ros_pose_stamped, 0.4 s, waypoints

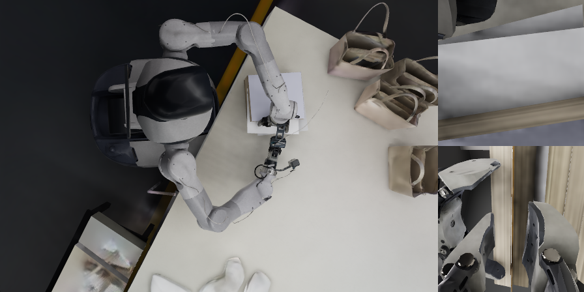R 449 -136 121, 32 95 0, 1 0 -100, 21. L 419 -88 124, -3 -26 -97, -99 12 0, 126. Camera 109 -174 2016, 3 0 -100, 100 -1 3
right_pose: {position: {x: 0.4492, y: -0.1362, z: 0.1206}, orientation: {x: -0.698, y: 0.113, z: -0.118, w: 0.698}}
right_gripper: {position: 0.0213}
left_pose: {position: {x: 0.4185, y: -0.0877, z: 0.1238}, orientation: {x: 0.659, y: -0.741, z: 0.087, w: 0.097}}
left_gripper: {position: 0.1262}

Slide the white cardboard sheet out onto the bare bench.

right_pose: {position: {x: 0.4481, y: -0.1186, z: 0.1209}, orientation: {x: -0.698, y: 0.114, z: -0.117, w: 0.697}}
right_gripper: {position: 0.0211}
left_pose: {position: {x: 0.4184, y: -0.0877, z: 0.1239}, orientation: {x: 0.659, y: -0.741, z: 0.087, w: 0.097}}
